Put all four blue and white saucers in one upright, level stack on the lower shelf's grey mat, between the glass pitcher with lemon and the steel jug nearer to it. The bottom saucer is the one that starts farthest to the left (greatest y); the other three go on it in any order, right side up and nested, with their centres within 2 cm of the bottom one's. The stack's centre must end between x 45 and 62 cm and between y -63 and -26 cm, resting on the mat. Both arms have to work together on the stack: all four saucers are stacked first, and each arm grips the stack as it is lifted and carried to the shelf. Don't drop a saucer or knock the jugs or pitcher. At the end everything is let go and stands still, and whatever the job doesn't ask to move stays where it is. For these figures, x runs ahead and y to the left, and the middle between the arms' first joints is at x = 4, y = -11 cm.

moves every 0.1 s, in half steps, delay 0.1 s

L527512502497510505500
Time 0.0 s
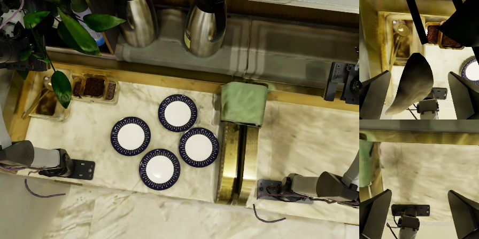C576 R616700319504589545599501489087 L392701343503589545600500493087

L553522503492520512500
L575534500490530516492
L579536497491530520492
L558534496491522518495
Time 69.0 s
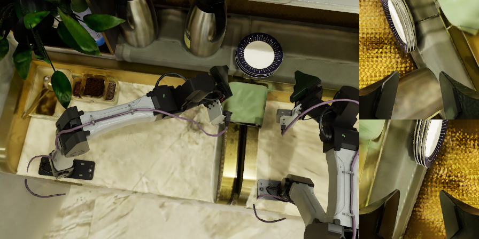C576 R590714335449545573473411536062 L535717341574549546454587482061

R502508500 L546474474496518474500
R502508502 L546474474496518474500
R502508502 L546474474496518474500
R500508500 L546474474496518474500
R500508500 L547474476496518474500
R500508502 L543476477496518474500
R500508500 L538480484496516478500
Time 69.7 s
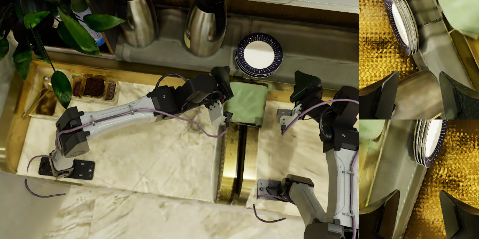C576 R591714335449545573473411537062 L537716340576547544456588482061

R500508500 L532482486497514482500
R500508500 L531480489497512482500
R500508500 L529480489499510482500
R500508500 L529480489499510482500
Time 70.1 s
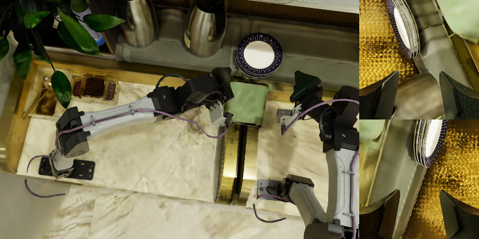C576 R591714335449545573473411537062 L537716339578547542457588482061

R500508500 L529480491499510482500
R500506500 L529480489499510484500
R500506500 L529480489499510484500
L529480489499510484500
L527480491499510484500
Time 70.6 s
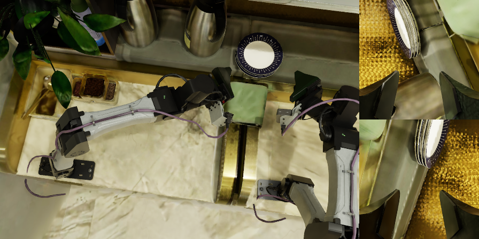C576 R591714335449546573474411538062 L537716339578547542457588482061

L527480491499510484500
L527482491499510484500
L527480491499510484500
L527480491499510484500
L527480491499510484500
L527480491499510484500
L527480491499510484500
L525482492499510484500
L521486494500508488500
L514494498501504492500
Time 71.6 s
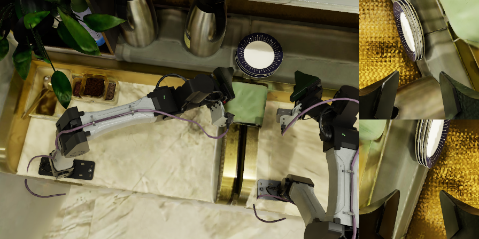C576 R591714335449546573474411538062 L539714338581543539460590483061

L510498498
L508500501
L508502501
L506502501
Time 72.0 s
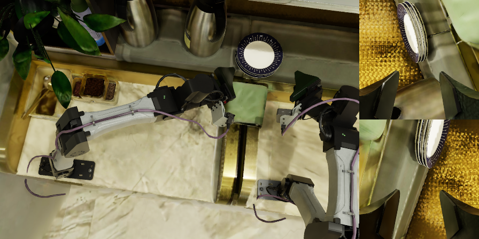C576 R591714335449546573474411538062 L540713338582542539461591483061

L506502501
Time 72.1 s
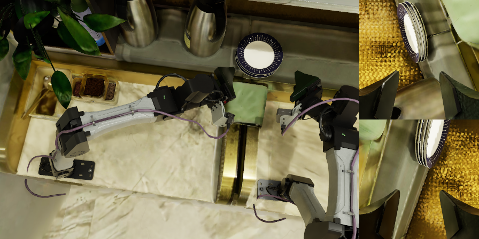C576 R591714335449546573474411538062 L540713338582542539461591483061

done
